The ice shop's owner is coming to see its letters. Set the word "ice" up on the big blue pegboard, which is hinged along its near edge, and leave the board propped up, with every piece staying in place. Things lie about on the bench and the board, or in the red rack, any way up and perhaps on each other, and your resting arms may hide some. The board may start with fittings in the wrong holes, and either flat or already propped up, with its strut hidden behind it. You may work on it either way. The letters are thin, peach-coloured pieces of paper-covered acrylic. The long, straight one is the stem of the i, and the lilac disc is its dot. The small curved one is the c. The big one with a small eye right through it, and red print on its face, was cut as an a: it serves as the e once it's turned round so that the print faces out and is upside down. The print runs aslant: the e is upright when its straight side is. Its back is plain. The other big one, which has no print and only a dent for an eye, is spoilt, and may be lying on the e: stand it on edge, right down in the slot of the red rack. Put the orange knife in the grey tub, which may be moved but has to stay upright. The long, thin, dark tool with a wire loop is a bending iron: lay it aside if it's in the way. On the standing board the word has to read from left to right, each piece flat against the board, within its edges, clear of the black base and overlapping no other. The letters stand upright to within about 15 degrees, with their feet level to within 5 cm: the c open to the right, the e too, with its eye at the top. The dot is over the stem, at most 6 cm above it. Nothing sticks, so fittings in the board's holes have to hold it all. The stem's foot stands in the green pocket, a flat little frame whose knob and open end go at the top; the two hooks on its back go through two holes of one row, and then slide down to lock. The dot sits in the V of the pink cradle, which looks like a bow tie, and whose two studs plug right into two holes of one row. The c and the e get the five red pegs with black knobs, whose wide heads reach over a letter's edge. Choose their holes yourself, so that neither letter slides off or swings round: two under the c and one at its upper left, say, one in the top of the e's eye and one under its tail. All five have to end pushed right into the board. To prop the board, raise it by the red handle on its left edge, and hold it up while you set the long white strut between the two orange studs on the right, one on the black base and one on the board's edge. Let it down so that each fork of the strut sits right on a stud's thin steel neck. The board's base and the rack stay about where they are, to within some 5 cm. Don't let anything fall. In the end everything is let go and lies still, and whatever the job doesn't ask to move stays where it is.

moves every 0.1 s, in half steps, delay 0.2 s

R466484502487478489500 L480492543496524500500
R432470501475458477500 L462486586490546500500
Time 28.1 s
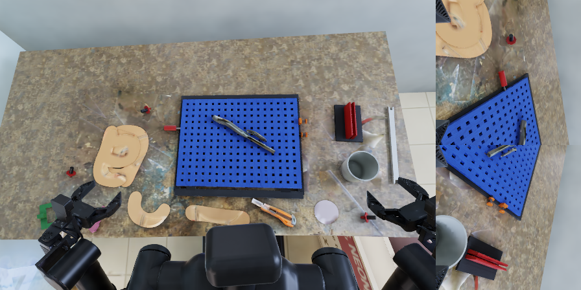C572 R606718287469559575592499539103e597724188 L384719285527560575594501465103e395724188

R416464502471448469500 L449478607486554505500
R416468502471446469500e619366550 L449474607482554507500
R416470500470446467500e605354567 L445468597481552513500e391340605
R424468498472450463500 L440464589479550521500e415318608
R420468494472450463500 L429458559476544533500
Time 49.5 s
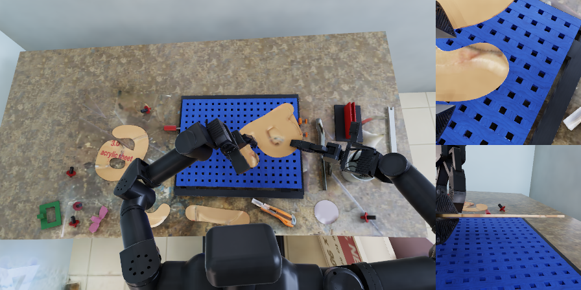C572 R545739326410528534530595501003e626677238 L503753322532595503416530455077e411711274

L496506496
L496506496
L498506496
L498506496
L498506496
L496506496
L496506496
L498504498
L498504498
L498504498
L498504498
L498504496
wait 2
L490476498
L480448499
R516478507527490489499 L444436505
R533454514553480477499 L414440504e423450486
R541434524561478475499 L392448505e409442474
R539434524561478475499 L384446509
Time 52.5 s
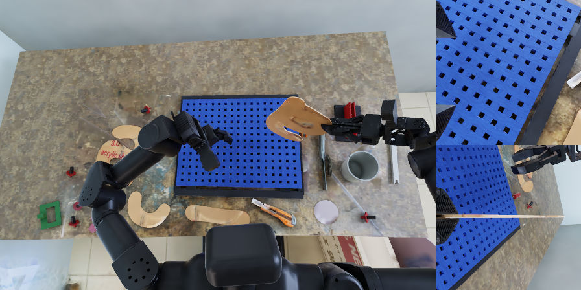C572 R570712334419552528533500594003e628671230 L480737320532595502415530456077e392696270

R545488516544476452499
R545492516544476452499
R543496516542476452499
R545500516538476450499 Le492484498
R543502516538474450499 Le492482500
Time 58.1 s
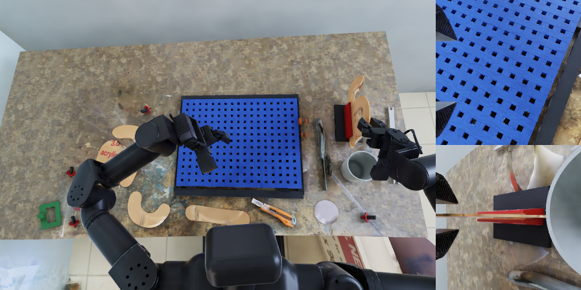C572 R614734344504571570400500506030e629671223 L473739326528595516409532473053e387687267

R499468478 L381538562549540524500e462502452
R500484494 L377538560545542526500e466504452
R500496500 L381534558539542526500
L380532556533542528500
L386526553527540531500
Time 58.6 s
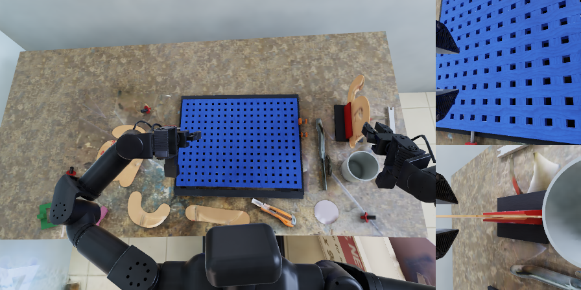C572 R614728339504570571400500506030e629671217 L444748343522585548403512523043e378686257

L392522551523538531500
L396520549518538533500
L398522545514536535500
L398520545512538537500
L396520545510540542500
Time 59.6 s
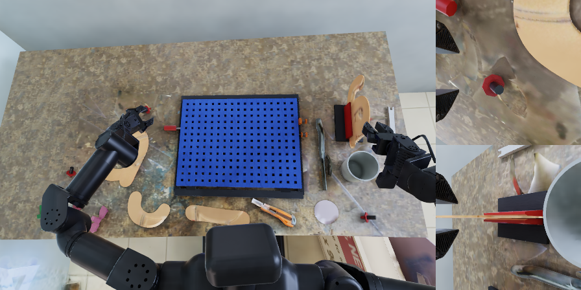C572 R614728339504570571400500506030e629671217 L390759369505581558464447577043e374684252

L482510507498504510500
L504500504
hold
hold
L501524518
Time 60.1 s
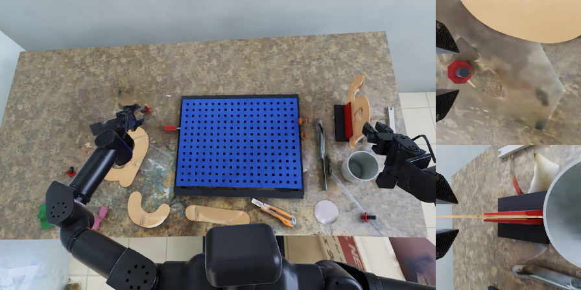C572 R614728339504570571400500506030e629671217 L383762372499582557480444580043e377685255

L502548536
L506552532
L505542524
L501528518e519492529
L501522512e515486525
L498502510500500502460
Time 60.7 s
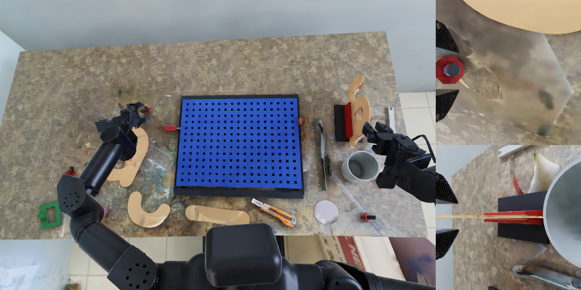C572 R614728339504570571400500506030e629671217 L383773378499582557479444581043e382688261

L500494508502498500460
L502498502500498500467
L500500500500500500487
L502500502500500500487
L502500502500500500487
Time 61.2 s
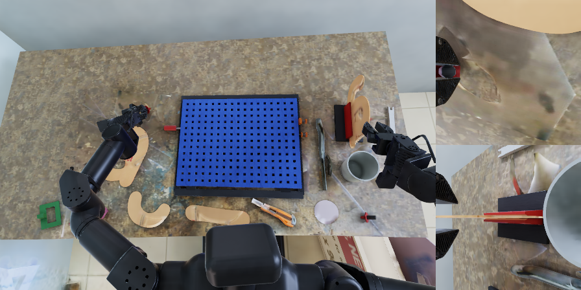C572 R614728339504570571400500506030e629671217 L383773379499582557479444580014e383687263

hold
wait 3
L500472500
L500442498500498498490
L516430495505486476490
L529434489508472456490
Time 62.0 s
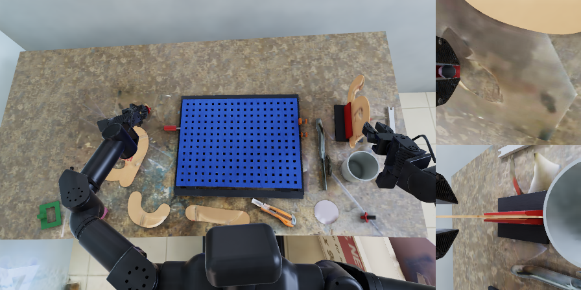C572 R614728339504570571400500506030e629671217 L384769379499583556479445581015e381686262

L537454480508466448490
L541470476505464444490
L545482472503460442490
L543484472501460442490
L547488468499460444490
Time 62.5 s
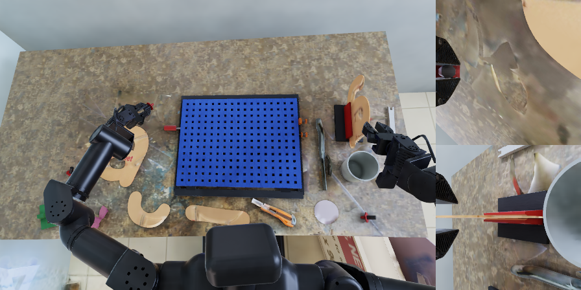C572 R614728339504570571400500506030e629671217 L395758374519575564433463564015e376683254

L545492468497458446490
L548496466493458446490
L548496466491456446490
L546496466490456448490
L548498466486456449490
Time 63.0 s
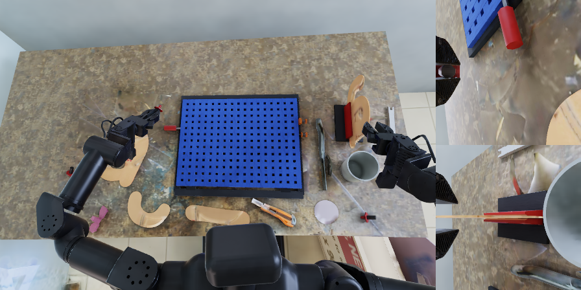C572 R614727339504570571400500506030e629671217 L408754367528564571405507531014e372685246

L548498466484456449490
L549498468482458451490
L548500466478458451490
L550498466478458451490
L550498466476458451490
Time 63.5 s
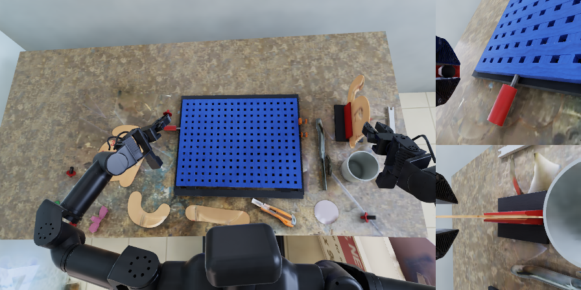C572 R614727339504570571400500506030e629671217 L421752360529562573416553488014e370686240

L550500466474458451490
L552496465472458451490
L552496463472460451490
L554496465472462451490e504522496
L554498465470460451490e506528500
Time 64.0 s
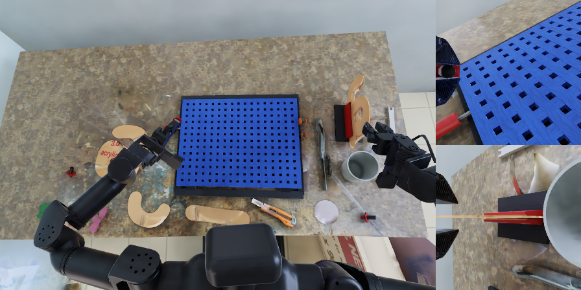C572 R614727339504570571400500506030e629671217 L434751352529566569459574447014e369688238

L558504459468460451490
L560504457466462454490
L558498459466462456490
L558498461466460456490
L560506459464460458490
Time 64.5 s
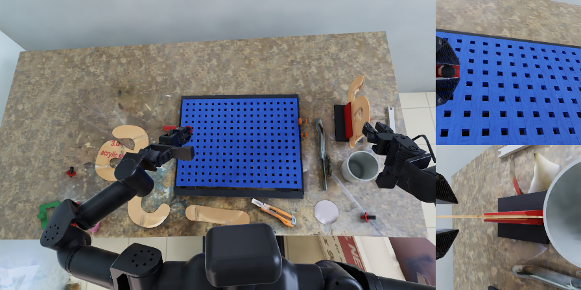C572 R614727339504570571400500506030e629671217 L446752343534572560515559421014e372695240

L560512455462460460490
L558516457462462466490e555592521
L554520459465466470490e569602519
L556524459467470470490
L544528462467470474490
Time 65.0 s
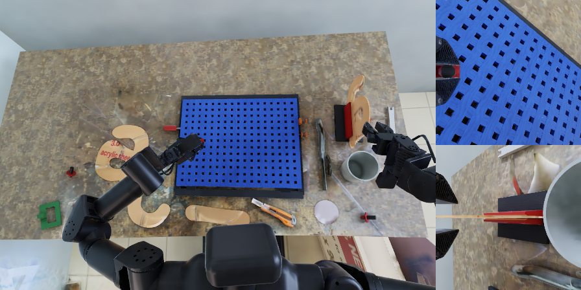C572 R614727339504570571400500506030e629671217 L459756332538579548558520421014e381709245

L531528477479482483490
L522528491491494488490e506510494
L504520498e484488495
L490512496
L496502498
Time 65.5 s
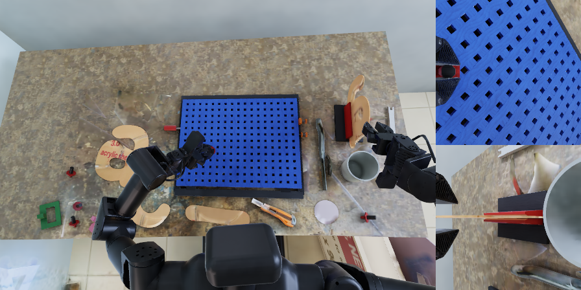C572 R614727339504570571400500506030e629671217 L465762327543580541569500428014e392722245

hold
hold
L498500498498500502490
L498502498
L500500498
L500502498e480478503
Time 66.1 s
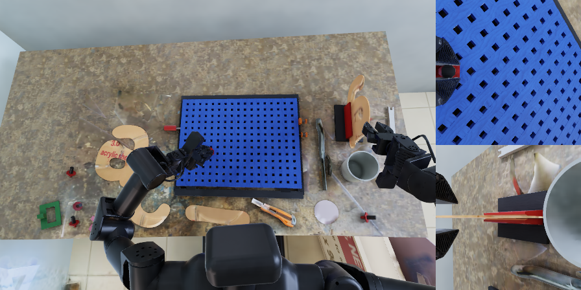C572 R614727339504570571400500506030e629671217 L465763326542581540569500428014e390721245

L500504498e474472503
L490508502
L494506502
L498506500
L498506500e480474505
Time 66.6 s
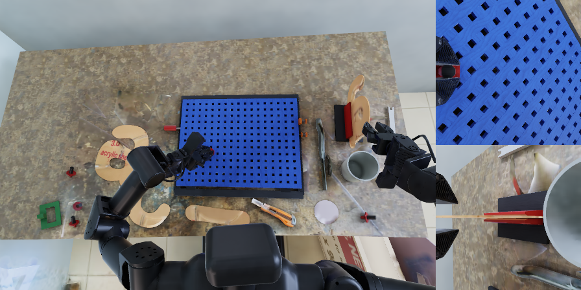C572 R614727339504570571400500506030e629671217 L465764326542581540569500428014e387717246

L498506500e476468505
L490504502
L492504502
L498504500
L498506500e488482503
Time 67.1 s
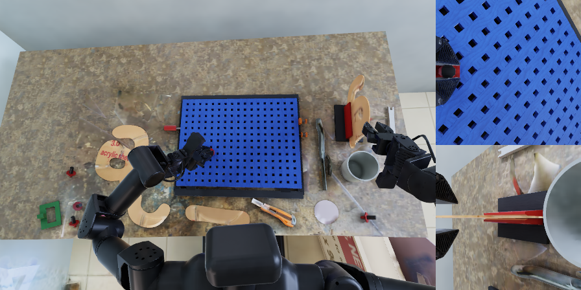C572 R614727339504570571400500506030e629671217 L465765326542581540569500428014e385714246

L500506500e488480505
L496506500
L498506500
L498508498
L498508498
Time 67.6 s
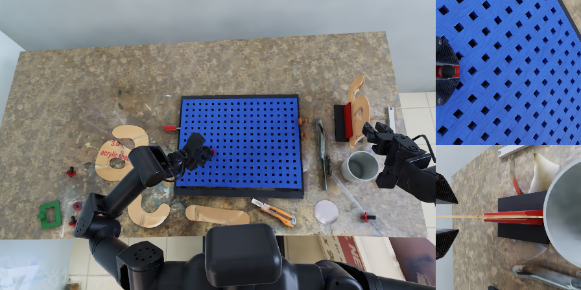C572 R614727339504570571400500506030e629671217 L465766326542581540569500428014e383712246

L498508498
L498506498e494488502
L500506498e494488502
L498506498
L498508498
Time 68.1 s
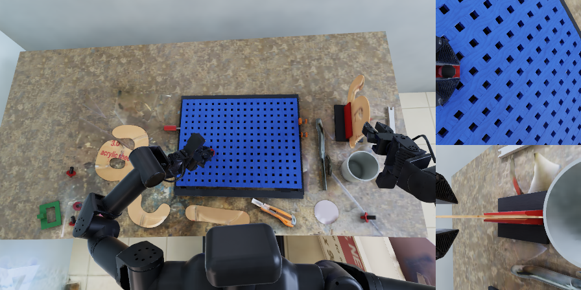C572 R614727339504570571400500506030e629671217 L465767326542581541569500428014e383711246

L498508498
L498508498
L500508498
L498508498
L500508498
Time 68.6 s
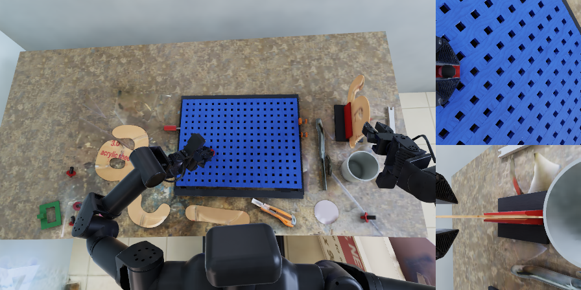C572 R614727339504570571400500506030e629671217 L465768326542581540569500428014e382710246

L498506498
L498506498
L500500500
hold
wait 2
L498506496
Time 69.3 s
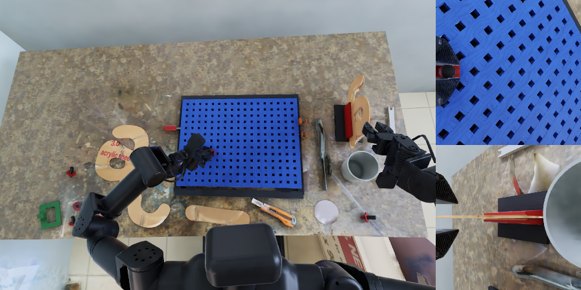C572 R614727339504570571400500506030e629671217 L465768326542581540569500428014e382710246

L498512492
L498512492
L498510494
L498510494496500502522
L498510494496500502522
L498508494498500500519
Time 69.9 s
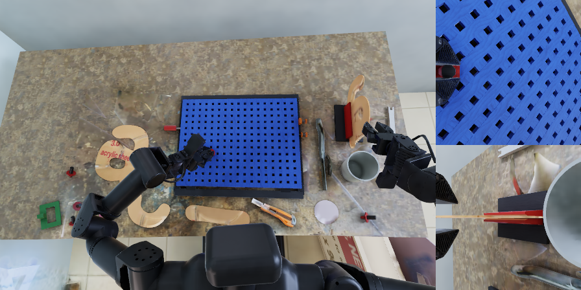C572 R614727339504570571400500506030e629671217 L465768326542581541569500428016e382710246

L498506496500500500508
L498504498
L498504498
hold
hold
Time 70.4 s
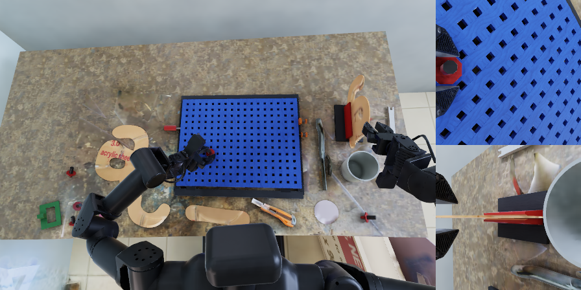C572 R614727339504570571400500506030e629671217 L465769325542581540569500428035e381709245

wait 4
L492484492
L485466489
L472456491502500502507
L464452496502498502507
L434466497496494508505
L408476502495490512500
L380480506493486518500
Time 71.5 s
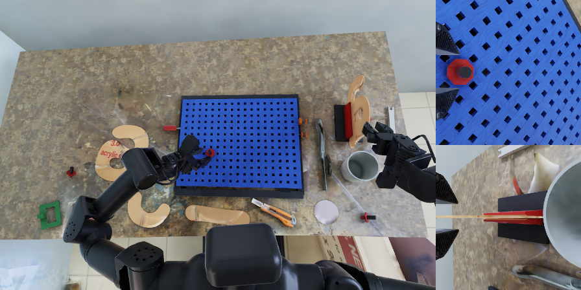C572 R614727339504570571400500506030e629671217 L457762322540583538570499428041e377704243

L366482502491484520500
L360482503491482520500
L360484499491480520500
L362488495493478520500
L361488493493478520500
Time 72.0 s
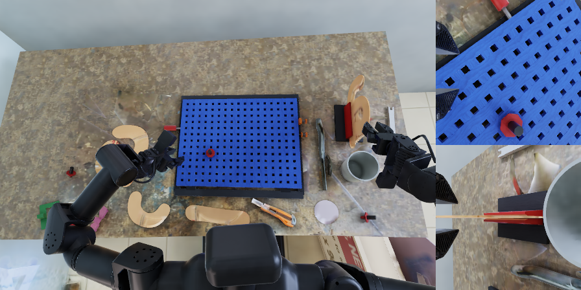C572 R614727339504570571400500506030e629671217 L424760321519592534579506438041e371692238

L359492489493478520500
L361490491495476520500
L361492489497474520500
L361492487497474520500
L361494485499474520500
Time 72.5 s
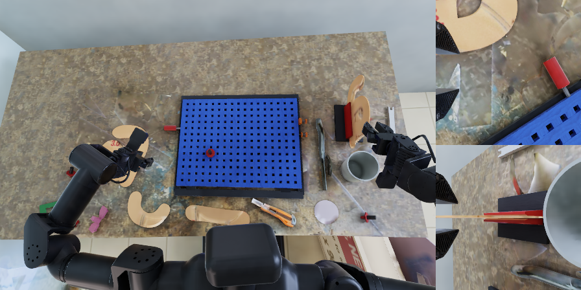C572 R614727339504570571400500506030e629671217 L390759318496595530587518455041e367682232

L363494482501474520500
L361498479501474520500
L361498477501474520500
L363500476501474520500
L365502476503476520500
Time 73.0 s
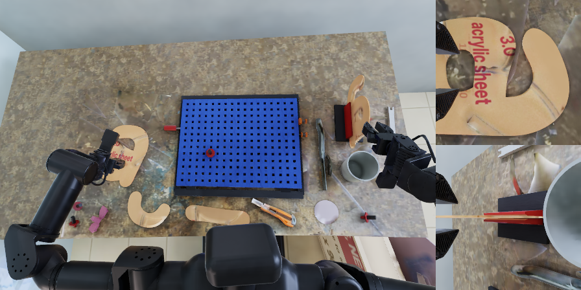C572 R614727339504570571400500506030e629671217 L352758313471592526591536477041e365673226

L367508476505476520500
L364512470505476522500
L366520470505478522500
L368526470505478522500
L425520480503486512500
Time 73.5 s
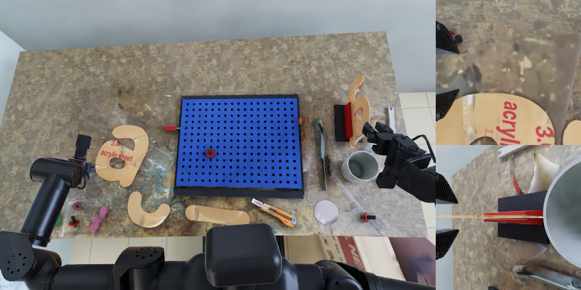C572 R614727339504570571400500506030e629671217 L321760307451584523586551495041e365670224

L482512493
L504502506
L504500506
L504500506
L504498508
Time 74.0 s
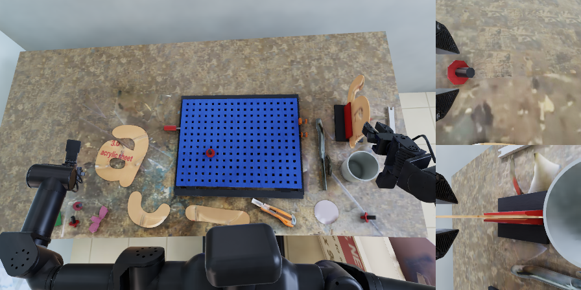C572 R614727339504570571400500506030e629671217 L311763304445581520583556501041e365672225

L504498506
L504498506
L504498506
L502498506
L502498506
L504498506
L504498506
L504498506
L504498506
L504498506
L502498506
L502500504
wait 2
L486522511
L471542517
L475548515
L482540511
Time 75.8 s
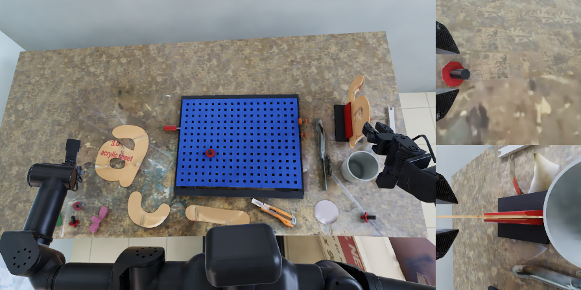C572 R614727339504570571400500506030e629671217 L308766306445581521582557500041e365676226

L488526511
L490520506
L496510502502500500460
L500504500502500500460
L498502496500500500469
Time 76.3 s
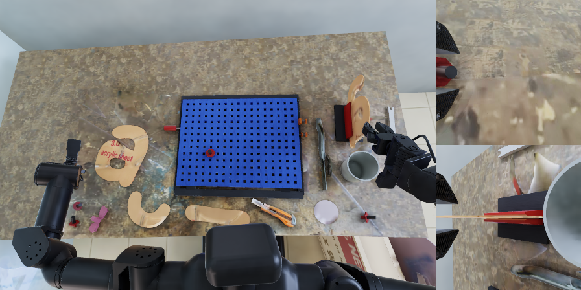C572 R614727339504570571400500506030e629671217 L305772309445581521583556501032e366683229

L498502498498500500487
L498500498498500500487
L500500500500500500487
hold
hold
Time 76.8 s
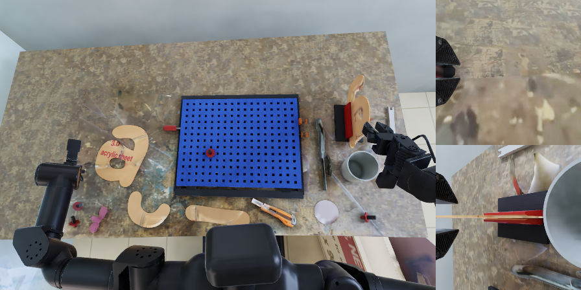C572 R614727339504570571400500506030e629671217 L305772308445581521583556501014e366682229

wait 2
L500472498
L502444498
L535430514502506498490
L572434531504512494490
L604450541506518492490
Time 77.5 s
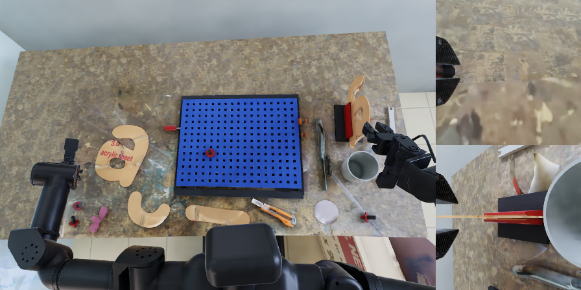C572 R614727339504570571400500506030e629671217 L308765308446582522584555500014e366678227

L614458545506520492490
L622468542506522490490
L624470544510522490490
L624476540510522490490
L626480540510524490490
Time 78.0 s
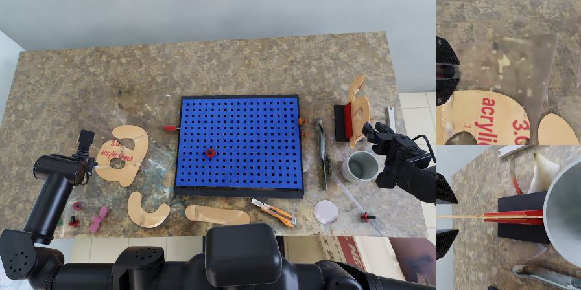C572 R614727339504570571400500506030e629671217 L337756318459585534587547488014e365672225

L630484538512524489490
L632486538511522487490
L632488534511522487490
L634490534511522487490
L638492532513522485490
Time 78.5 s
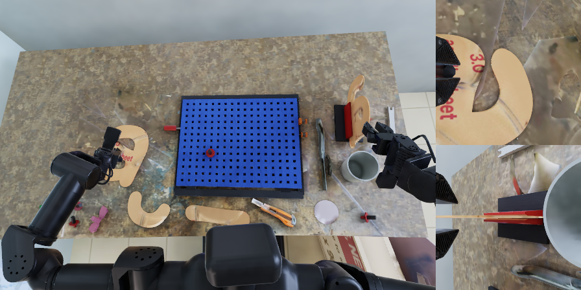C572 R614727339504570571400500506030e629671217 L369753327475584548588540475014e365673226

L640492529513522483490
L637492526511520485490
L637492528511520483490e513576527
L641492527513522481490e519586527
L641500519511520481490
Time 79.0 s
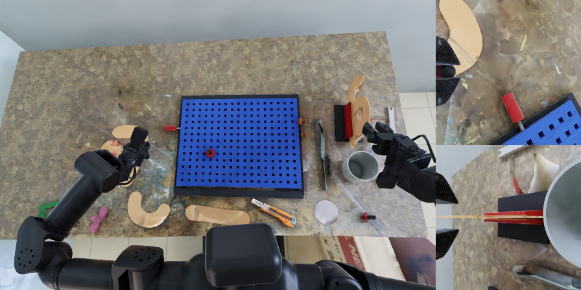C572 R614727339504570571400500506030e629671217 L403750335495580560587533463014e367682230

L643504513509520482490
L641492521511520481490
L641492519511520481490
L643492519509518482490e552580544
L645494517509518482490e562582545
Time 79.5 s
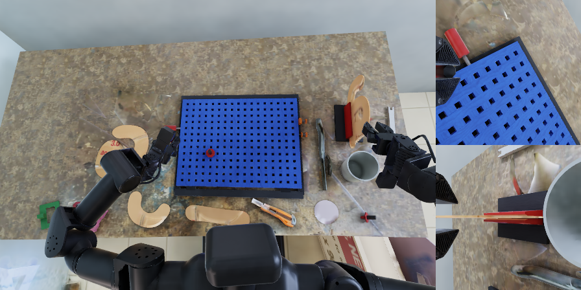C572 R614727339504570571400500506030e629671217 L436750339517573566584524451014e375701238

L647494517509518480490
L645498513505518482490
L643498513503516482490
L643500515503514484490
L643504513503514484490e588554540
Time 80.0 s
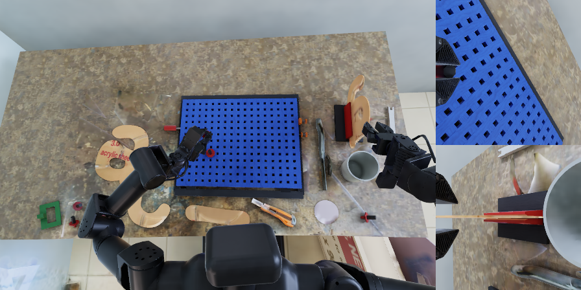C572 R614727339504570571400500506030e629671217 L470750343537565566579515441015e389716249

L645508511501514484490e594552538
L645514507497512486490
L642520505497512488490
L641518507497512488490
L620522504498510490490
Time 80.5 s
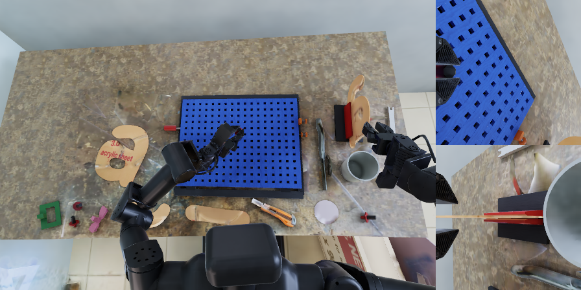C572 R614727339504570571400500506030e629671217 L504753347551560562574507433015e409727258

L602518503498506492490e577518514
L590520502498506494490e573514511
L594522498496506494490
L560528499
L530524501
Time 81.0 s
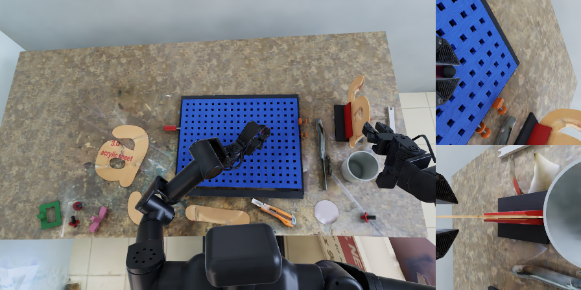C572 R614727339504570571400500506030e629671217 L529759348558558558570501429015e425730262

L506518502
L504508498
hold
hold
hold
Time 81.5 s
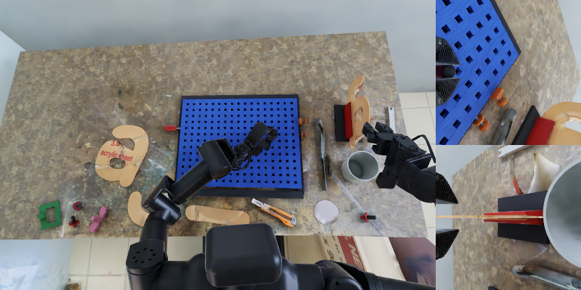C572 R614727339504570571400500506030e629671217 L533762348559557557570500428015e429731263

L502500500502502498490
L500502500
L496506500
L496506500
L498506500
L498508500
L498508500e488492507
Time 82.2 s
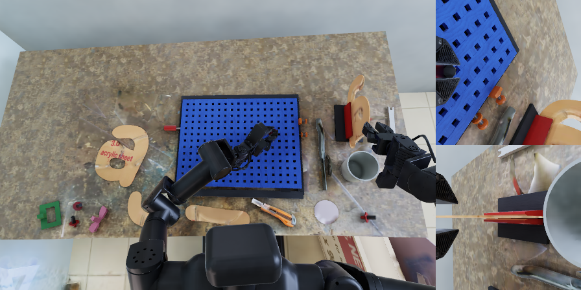C572 R614727339504570571400500506030e629671217 L533762348560556557569500428015e429731263

L496508500e486490509
L494506504
L494508504
L494508502
L494510500
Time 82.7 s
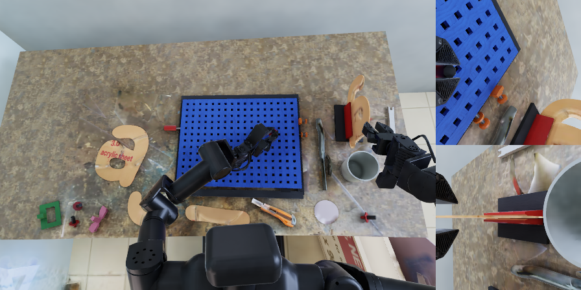C572 R614727339504570571400500506030e629671217 L534763347560556557569500428015e428730263

L494512500
L494514500
L494516500e490494506
L494516498e490492506
L492518498
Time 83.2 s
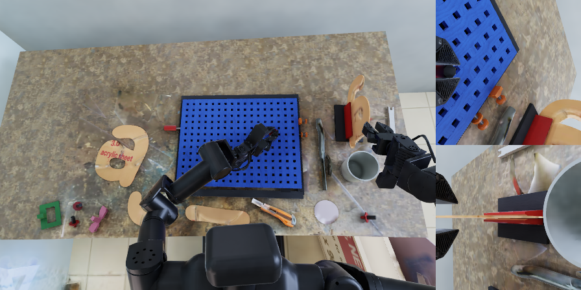C572 R614727339504570571400500506030e629671217 L534763348561555558569500428015e427730263

L492520498
L500500500500500500490
hold
hold
hold
